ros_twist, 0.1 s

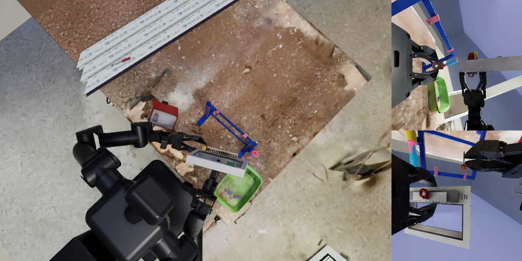R 390 -81 326, 85 40 36, -39 0 92, 54. L 391 17 201, 53 -84 1, -77 -50 -39, 27. Camera 247 -63 1492, 13 13 -98, 72 -69 0

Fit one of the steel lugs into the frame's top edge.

right_twist: {linear: {x: 0.000, y: 0.000, z: 0.000}, angular: {x: 0.00, y: 0.00, z: 0.00}}
right_gripper: {position: 0.012}
left_twist: {linear: {x: -0.025, y: -0.027, z: 0.056}, angular: {x: -0.16, y: -0.02, z: 0.15}}
left_gripper: {position: 0.000}
